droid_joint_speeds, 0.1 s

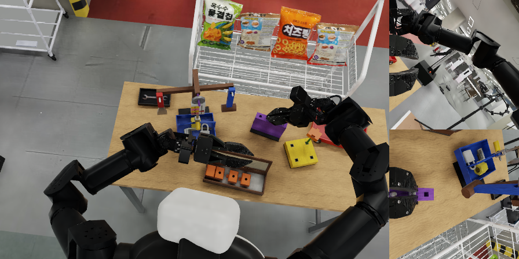R joints 81 -134 -48 -63 -71 -3 50, 582 -238 127, 19 65 -74, 96 -28 -1, 6. L joints -41 39 -55 -112 22 -10 -41, 340 -134 334, -12 -99 -5, -79 12 -60, 21. Camera -8 16 1328, 39 2 -92, 9 -100 2

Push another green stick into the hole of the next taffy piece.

[0.03, 0.00, -0.02, 0.05, -0.02, -0.04, 0.04, 1.00, 0.00, 0.00, 0.00, 0.00, 0.00, 0.00, 0.00, 0.77]
